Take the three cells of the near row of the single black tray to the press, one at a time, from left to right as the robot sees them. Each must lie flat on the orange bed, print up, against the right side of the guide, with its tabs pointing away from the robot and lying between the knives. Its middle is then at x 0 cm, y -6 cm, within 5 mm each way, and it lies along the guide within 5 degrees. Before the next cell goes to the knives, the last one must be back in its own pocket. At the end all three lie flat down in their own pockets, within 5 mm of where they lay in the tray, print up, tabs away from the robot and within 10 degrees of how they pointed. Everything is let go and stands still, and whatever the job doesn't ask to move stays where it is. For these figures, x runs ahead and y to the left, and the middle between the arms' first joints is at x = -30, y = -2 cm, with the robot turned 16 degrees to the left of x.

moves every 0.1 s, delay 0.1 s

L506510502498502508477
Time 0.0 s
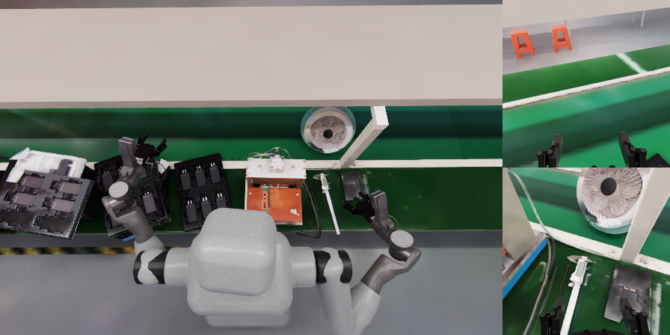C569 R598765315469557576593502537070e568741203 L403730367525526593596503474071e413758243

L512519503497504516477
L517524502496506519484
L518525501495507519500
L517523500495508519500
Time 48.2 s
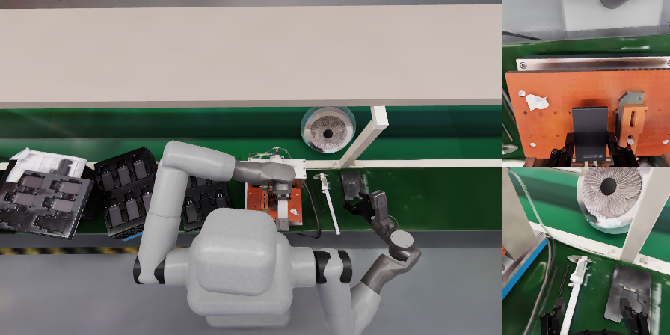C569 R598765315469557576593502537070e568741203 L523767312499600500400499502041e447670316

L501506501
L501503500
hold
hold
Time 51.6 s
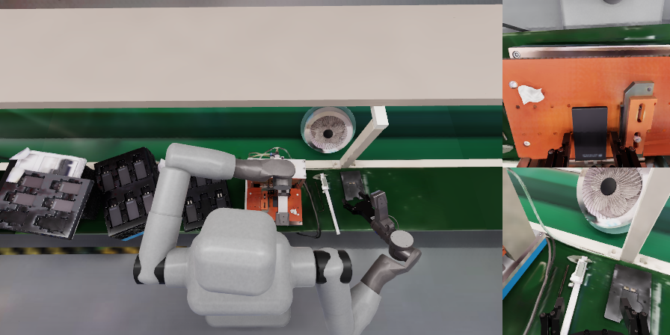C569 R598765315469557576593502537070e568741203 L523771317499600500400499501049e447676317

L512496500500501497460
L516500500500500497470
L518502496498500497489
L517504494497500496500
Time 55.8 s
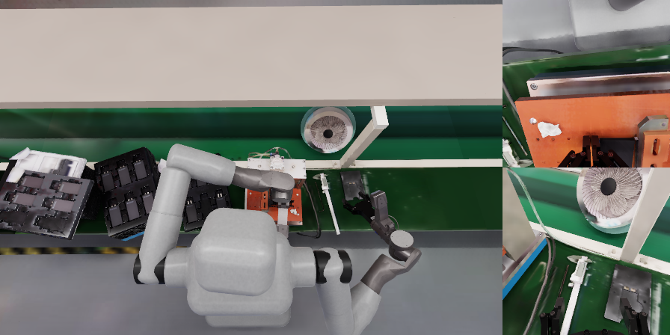C569 R598765315469557576593502537070e568741203 L527773306506600499401506510002e446679318

L497501494500511501500
L496501494500511501500
L496501493500511501500
L496501493500511501500
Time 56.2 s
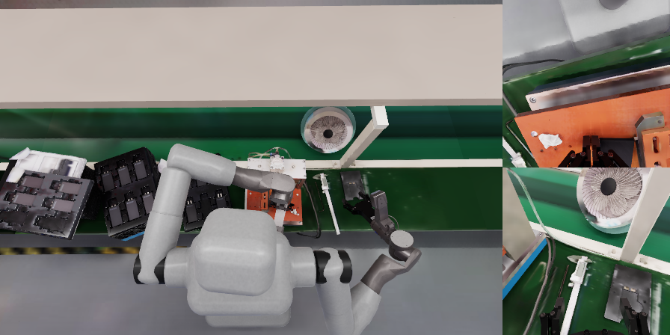C569 R598765315469557576593502537070e568741203 L527773304505600499404506526002e447679317

L496500493500511501500
L496500493500512501500
L498499494500507501500
L501498494
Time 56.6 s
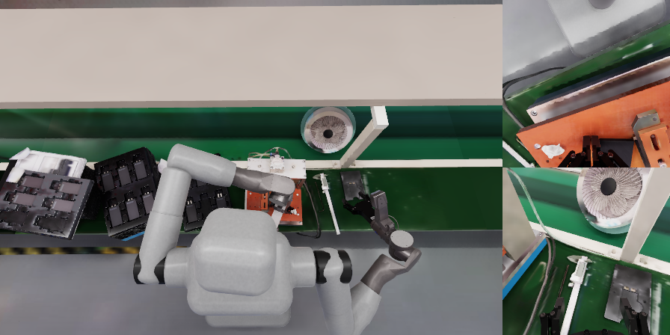C569 R598765315469557576593502537070e568741203 L526773302505600498409505540002e447679318

L502493497
L503489499
L500491510500500500540e499486498
L496495519501500501540e499485498
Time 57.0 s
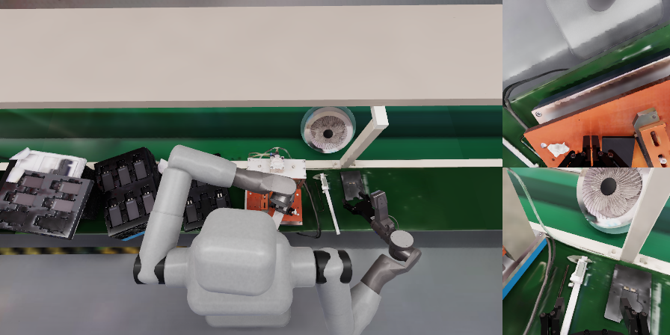C569 R598765315469557576593502537070e568741203 L527771301504600497409505541007e447681318

L494498524502499502535
L495498519501499502515
L495498516501499502505
L496499513
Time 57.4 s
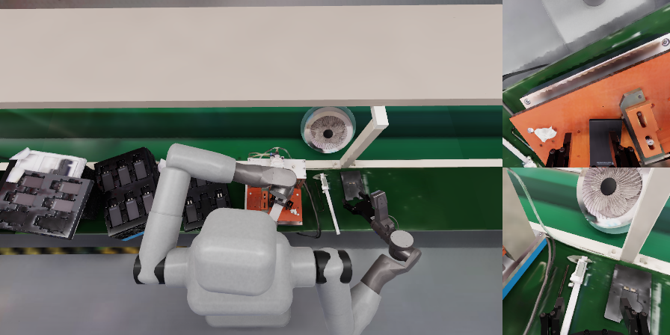C569 R598765315469557576593502537070e568741203 L525769308502600499409502542046e447677317

L497500508e501491498
L497500507e502491498
L497499509
L498499508501500501500
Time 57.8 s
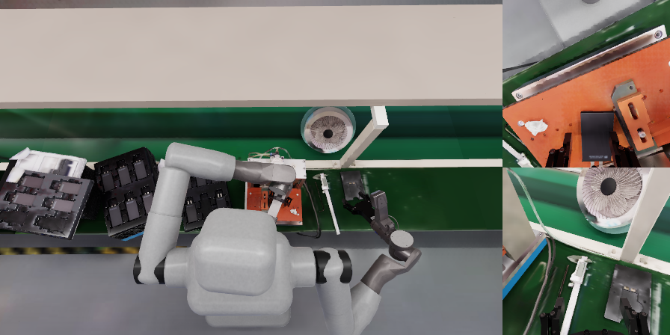C569 R598765315469557576593502537070e568741203 L524769311501600499409501541046e447675317

L498499508
L498499508
L498500505
L498500503
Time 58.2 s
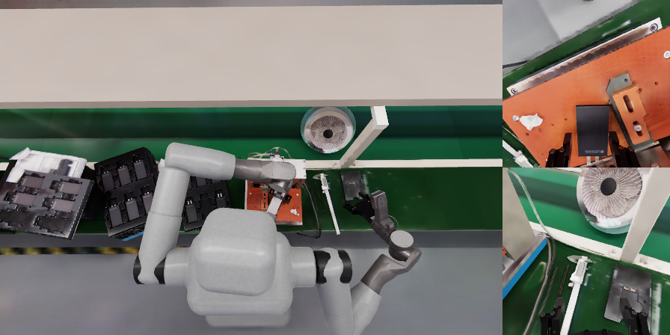C569 R598765315469557576593502537070e568741203 L524769314501600500409501541046e447675317

L498500502
L498500502
L499500501
L499502501
L499503501500501501500
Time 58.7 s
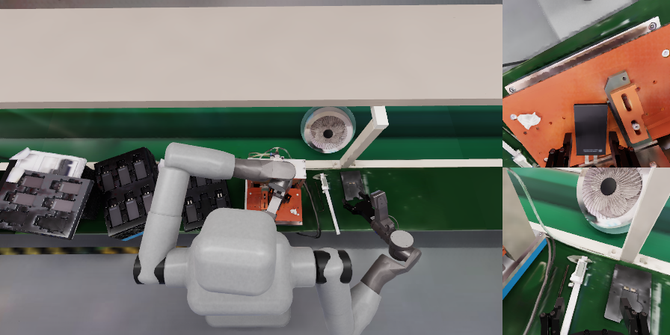C569 R598765315469557576593502537070e568741203 L523769314500600500409500541046e446675317

L500504501
L501504500
L501504498
L501504498
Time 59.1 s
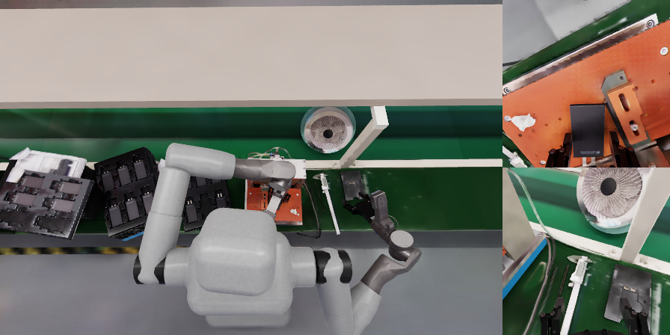C569 R598765315469557576593502537070e568741203 L523770315499600500409499542046e447676317

L501504498
L500500500
hold
hold
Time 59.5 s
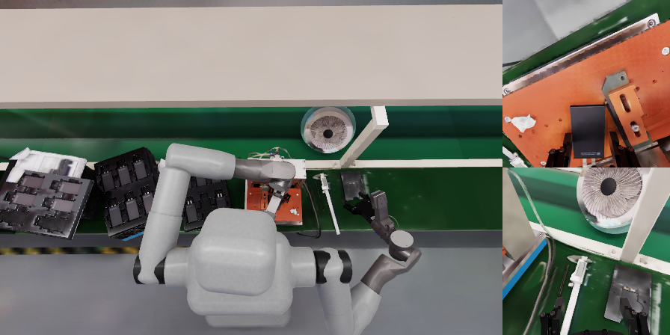C569 R598765315469557576593502537070e568741203 L523771315500600500409499542046e447676317

hold
L500497500
L500494500
L501495500
L501497500
hold
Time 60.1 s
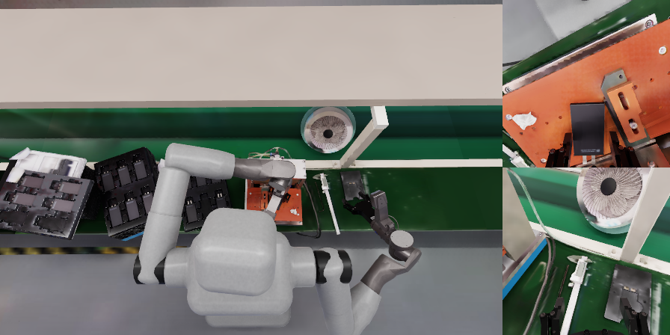C569 R598765315469557576593502537070e568741203 L523769315499600500409499542046e446676317

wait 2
L501501499
L502502497
L502504498
L502505498
L501505499
L501504499
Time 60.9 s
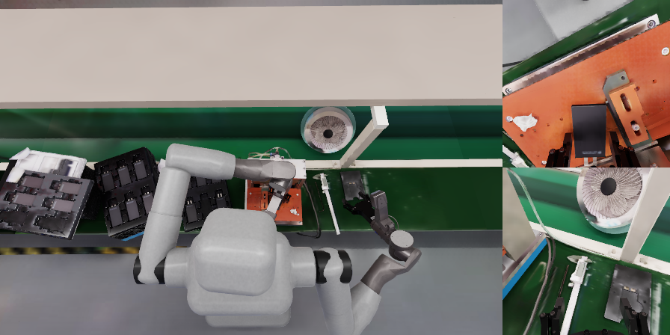C569 R598765315469557576593502537070e568741203 L523770315499600500409500542046e447677317

L501504499
L501504499
L501503499
hold
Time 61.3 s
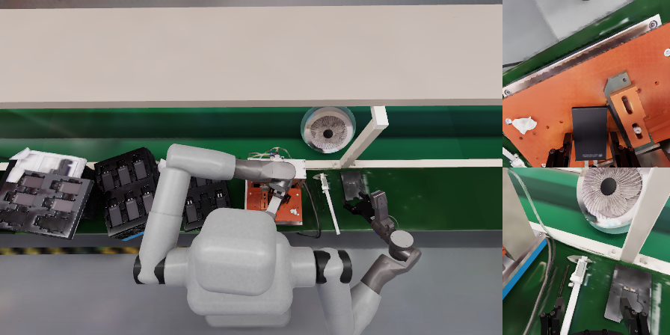C569 R598765315469557576593502537070e568741203 L523771314499600500409500542046e447678317

hold
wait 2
L500500500501499500487
L500500500501499500487
L500500499500500500490
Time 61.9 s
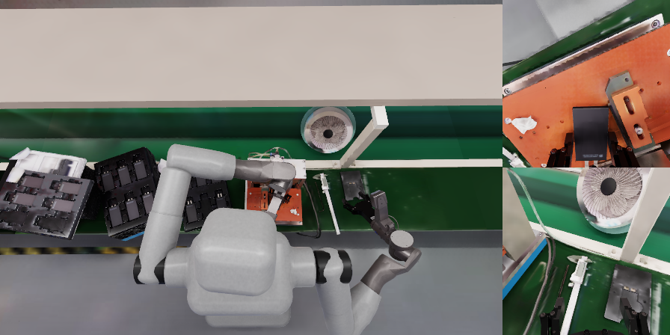C569 R598765315469557576593502537070e568741203 L524772315500600500409500541042e447678317

L500500499500501500492
L500500500500500500492
L500500500500500500492
L499492499
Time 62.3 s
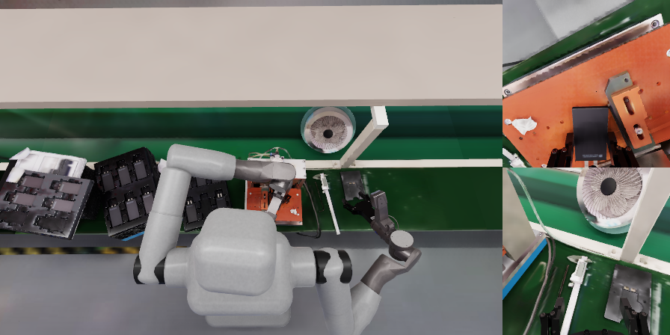C569 R598765315469557576593502537070e568741203 L524772315500600500409499541042e447678317

L498483498
L494480496500493500490
L491483494500485499490
L479488494500483499490e481477498
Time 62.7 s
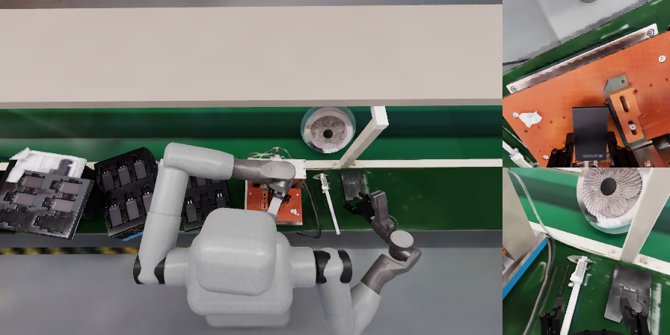C569 R598765315469557576593502537070e568741203 L522766313499600500406500535042e444674317

L469492496501484500490e474474498
L461496503502486501490
L461498501500488500490
L463499501500488500490
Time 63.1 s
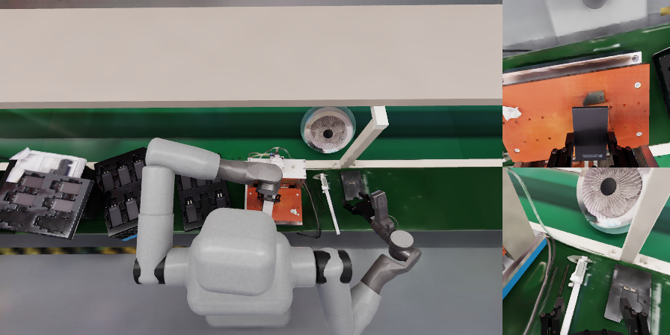C569 R598765315469557576593502537070e568741203 L511764311500600500401500514042e434667316

L464499500500488500490e469485495
L463499500500488500490e469484492
L463499502501489500490
L463500501500488500490
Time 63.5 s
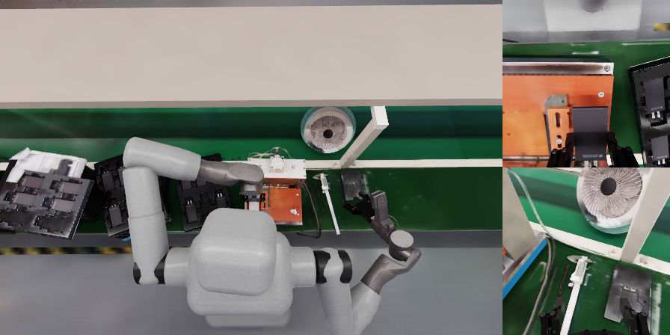C569 R598765315469557576593502537070e568741203 L496764310500600500400500497042e422663315

L463502500499488500490
L466502500500489500490e471491489
L466505500500491500490e472492488
L464508501500493500490
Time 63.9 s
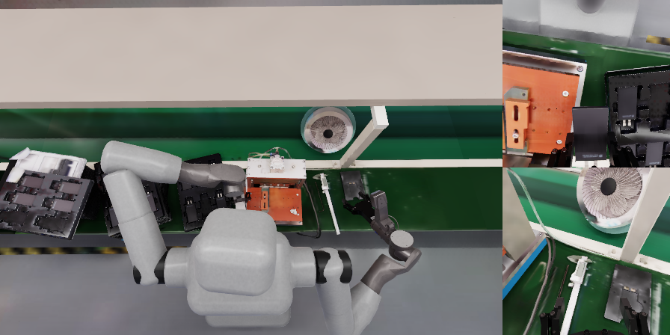C569 R598765315469557576593502537070e568741203 L483765310500600500402500482042e409661311

L467510501500494500490
L468513500500496500490
L468516500
L468517499
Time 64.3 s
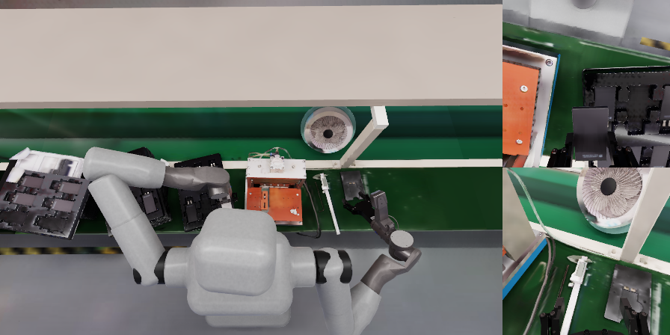C569 R598765315469557576593502537070e568741203 L470770310500600501403500476042e399661306

L469518499
L468519499
L470519498e468524486
L471520498e466530485
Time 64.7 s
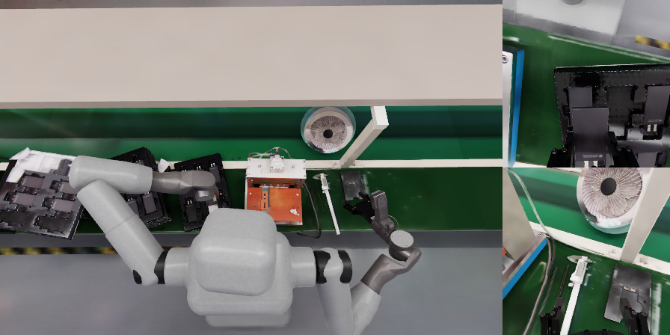C569 R598765315469557576593502537070e568741203 L457777311499600501403499476041e390665302

L476520496
L480516496
L486515498e483521489
L490514499e484525491
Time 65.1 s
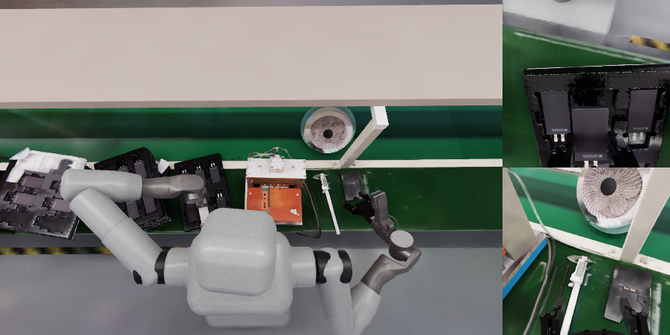C569 R598765315469557576593502537070e568741203 L448784310499600501403499476041e381673297

L493513498
L495510500
L496507501
L497507500e494514495
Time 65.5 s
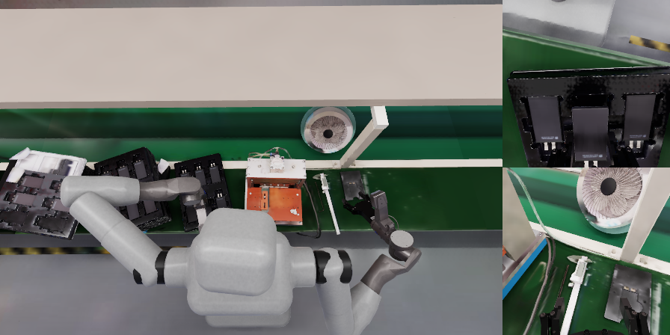C569 R598765315469557576593502537070e568741203 L446788310499600500403500475041e377679295

L498507501e493516495
L499508500
L499507501
L499507501
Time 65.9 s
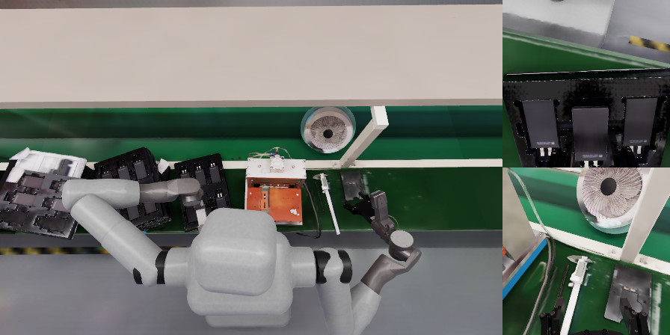C569 R598765315469557576593502537070e568741203 L445791310500600500403500475041e376683294

L499504500
Le498505498
Le498505498
hold
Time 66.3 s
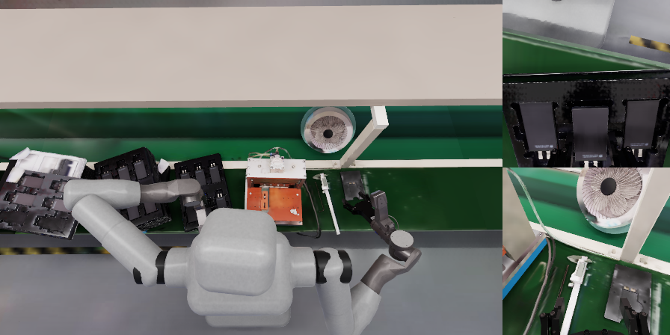C569 R598765315469557576593502537070e568741203 L445792310500600500403500475041e376684294

hold
hold
L499502501
L500503501
L500505500
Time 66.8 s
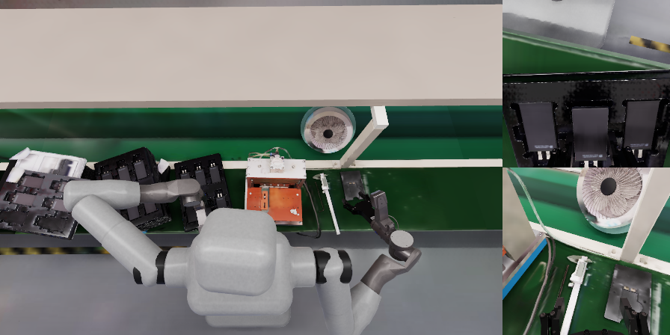C569 R598765315469557576593502537070e568741203 L445793310499600500403500475041e375685294

L501506500
L500506500
L500506500e499508499
L500506500e499509499
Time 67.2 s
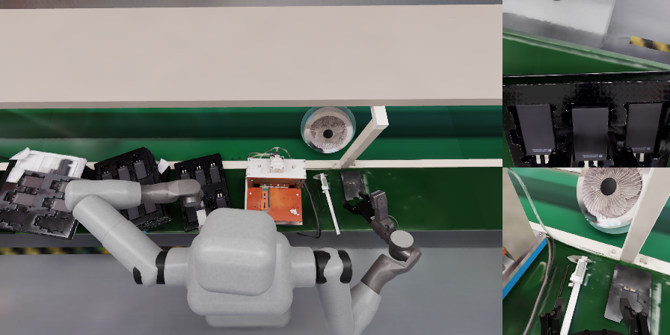C569 R598765315469557576593502537070e568741203 L445795310500600500403500475041e376686294

L501505499
L500504500
L500504500
L501503500
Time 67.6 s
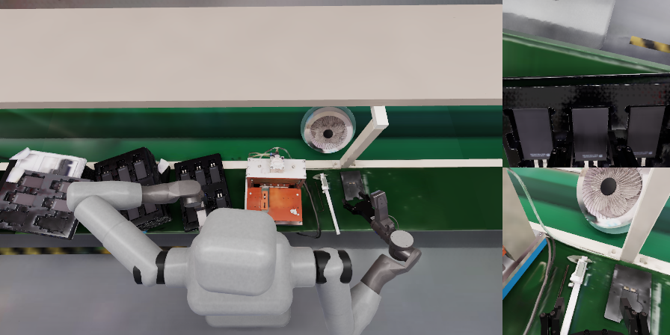C569 R598765315469557576593502537070e568741203 L445796310499600500403500475041e375688294

L501503500
L501502500
L500502500
L500502500
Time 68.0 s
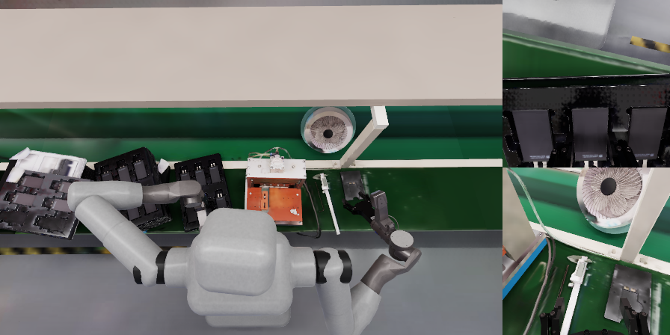C569 R598765315469557576593502537070e568741203 L445797310500600500403500475041e376688294

L500503500
L501503500
L501502500
L500500500
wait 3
L500500500500500500514
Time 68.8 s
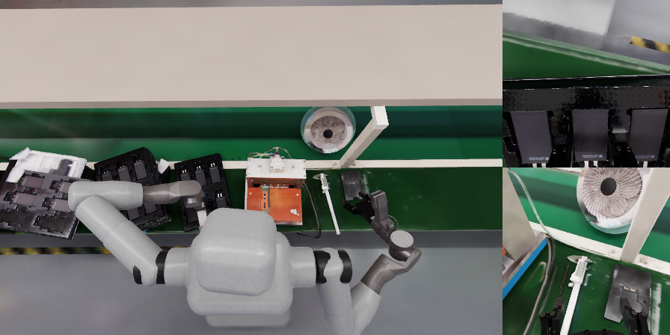C569 R598765315469557576593502537070e568741203 L445798310499600500403499475041e376689294

L500500500500500500507
L500500500500500500505
hold
hold
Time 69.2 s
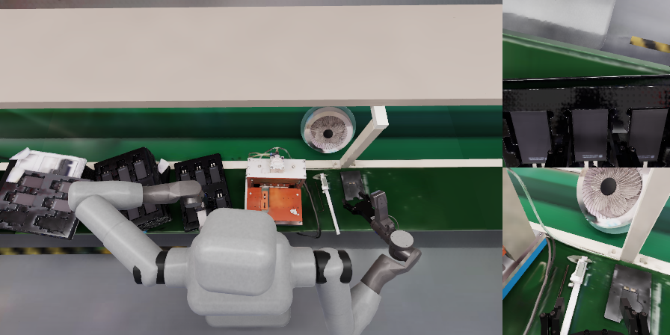C569 R598765315469557576593502537070e568741203 L445798310499600500403499475049e376688294

hold
L500493501
L500486501
L505482502
L510482503
L520490505
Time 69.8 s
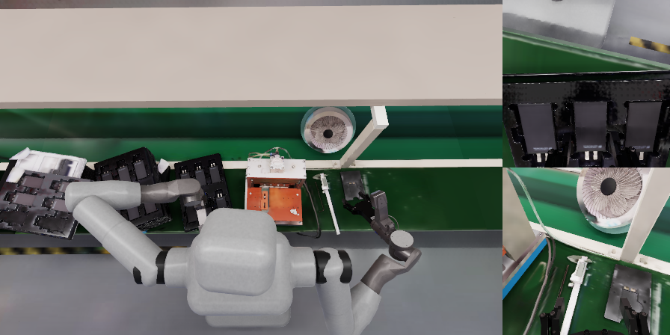C569 R598765315469557576593502537070e568741203 L445793310499600500403499474049e376687294

L525498506
L521502505
L516502503
L515502503
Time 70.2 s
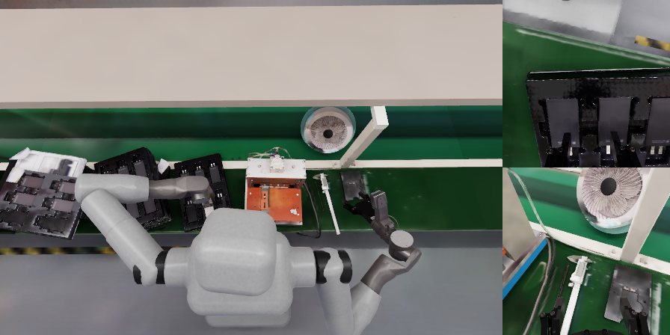C569 R598765315469557576593502537070e568741203 L453791312500600500403500475049e381687300

L513501503e516495513
L511501502e514493511
L507501503
L507501502
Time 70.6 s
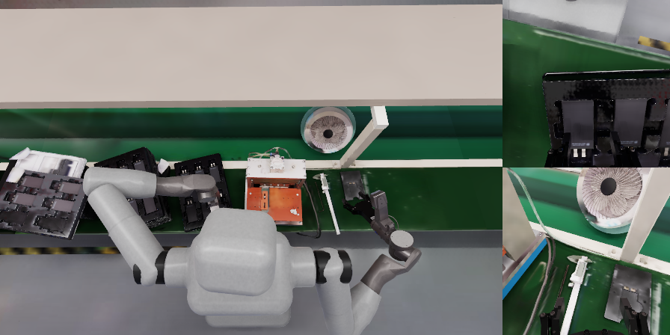C569 R598765315469557576593502537070e568741203 L458792313500600500403500475049e386686304

L507501502
L508501502
L508501501
L505500501e508495505
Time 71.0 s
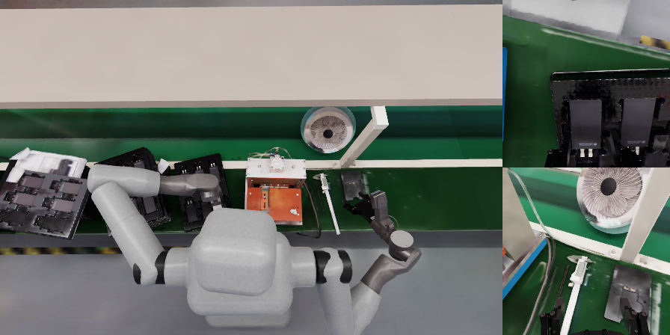C569 R598765315469557576593502537070e568741203 L461792314500600500403500475049e389686306

Le505494503
hold
hold
hold
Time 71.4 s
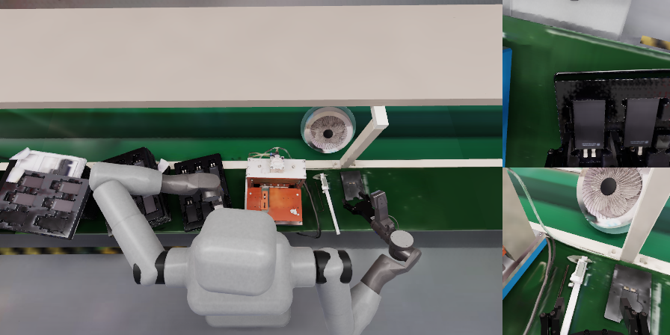C569 R598765315469557576593502537070e568741203 L462792314500600500403500475049e390685307

hold
L501503500500501500500
L500505500
L500507499
L500507499
L500506499
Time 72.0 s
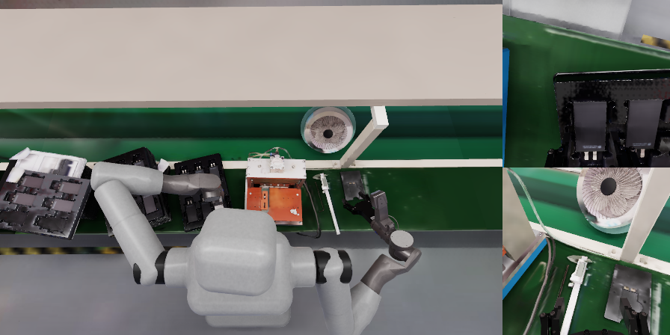C569 R598765315469557576593502537070e568741203 L462794314500600500403500476049e391686308

L499506500
L500506500
L500505499
L500504499
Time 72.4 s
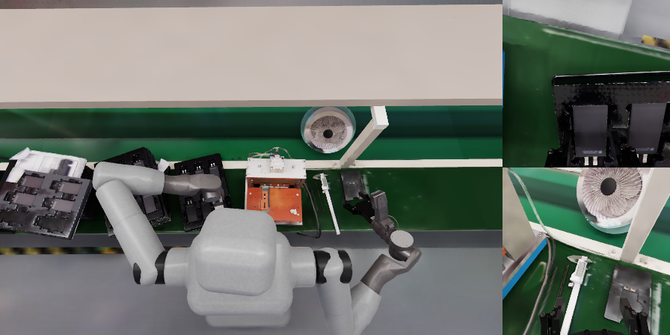C569 R598765315469557576593502537070e568741203 L462796314500600500403500476049e392687308

L500504500
L500504500
L500503500
L499502499
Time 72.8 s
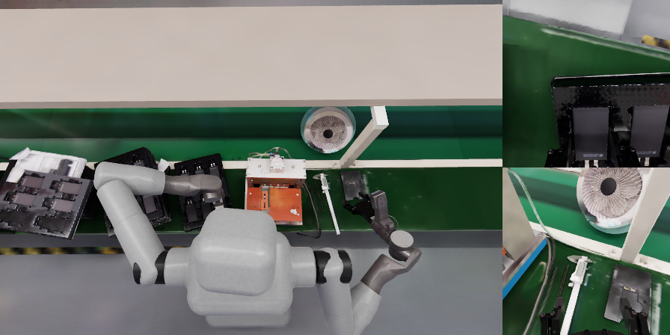C569 R598765315469557576593502537070e568741203 L462797314500600500403500476049e392688308

hold
hold
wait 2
L500500500500501500485
L500500500500501500485
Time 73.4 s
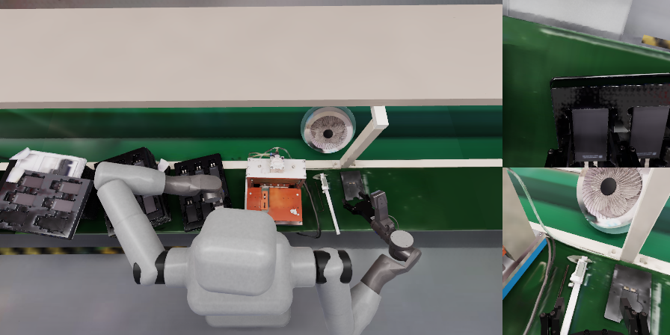C569 R598765315469557576593502537070e568741203 L462798314499600500403500476047e392688308

L500500500500500500489
L500500500500500500492
L500500500500500500492
L500500500500500500493
L500492501
L500484501
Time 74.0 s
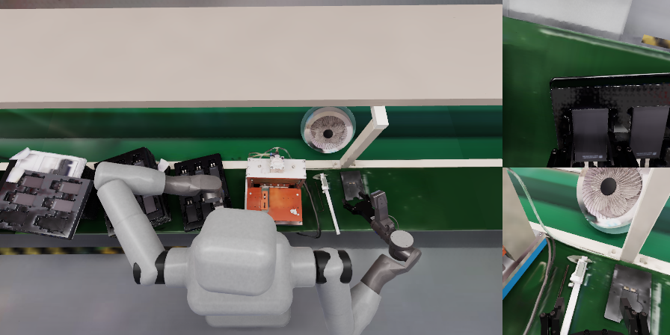C569 R598765315469557576593502537070e568741203 L462797314499600500403499476041e392687308

L501474502
L502468501
L509465500501504499490
L515464499501508499490
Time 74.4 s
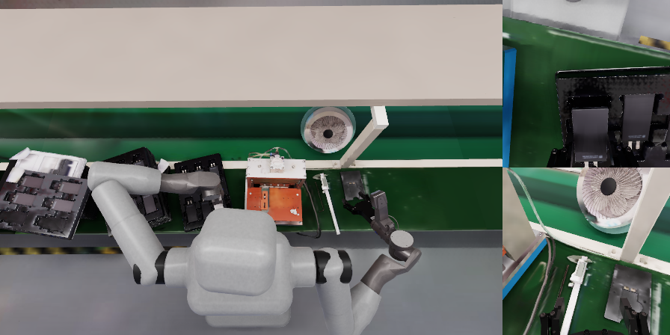C569 R598765315469557576593502537070e568741203 L462788314499600499403499477041e391682307

L522461496501511500490
L528459494501513500490e522469507
L535461495501515499490e531467510
L539465498502515500490
